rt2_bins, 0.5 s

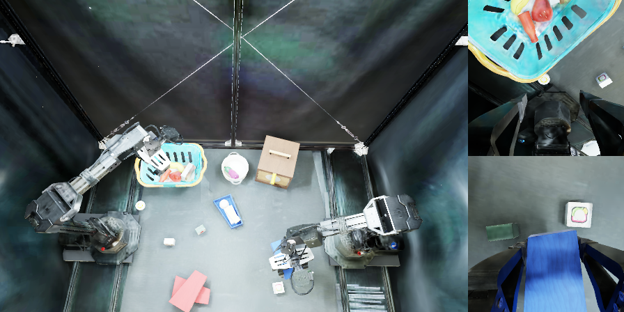R -128 -216 75, -46 -12 -88, -25 97 0, 53. L 205 285 252, -4 2 -100, -66 -75 1, 62. Camera -222 7 1252, 43 -1 -90, 1 -100 2

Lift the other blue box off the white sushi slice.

0 184 103 107 128 128 71 83 128 128 128 128 128 128 1
